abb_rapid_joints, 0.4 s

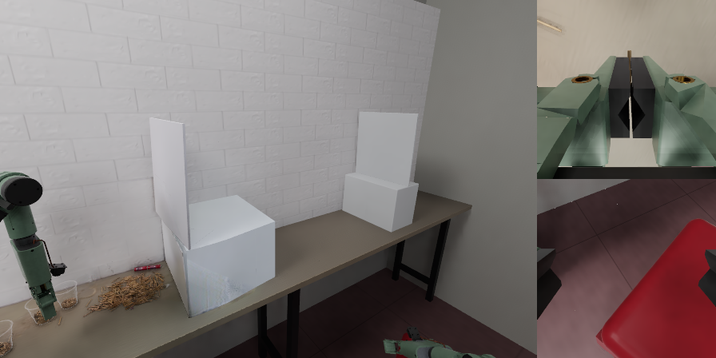R joints 109 -87 -68 -81 13 52 -9, 739 -423 -144, 75 0 -66, 2 -100 2, 75. L joints 32 56 -79 -83 -54 131 6, 601 557 113, 0 0 -100, -60 -80 0, 1. Torso joints 450. Base. Camera 89 2 609, 96 1 -29, 1 -100 0
T_ROB_R: MoveAbsJ [108.7,-87.2,-68.4,-81.3,12.6,52.3,-9.3], vmax, fine, tool0;
T_ROB_R: g_MoveTo 75.4;
T_ROB_L: MoveAbsJ [32.0,55.6,-79.3,-83.5,-54.4,131.2,6.0], vmax, fine, tool0;
T_ROB_L: g_MoveTo 1.2;
Set_torso [450.2];
Set_base [0.0,0.0,0.0];

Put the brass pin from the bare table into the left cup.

T_ROB_L: MoveAbsJ [35.3,49.9,-85.4,-77.5,-50.2,129.6,-12.7], vmax, fine, tool0;
T_ROB_L: g_MoveTo 0.0;
Set_base [-0.1,0.1,0.0];
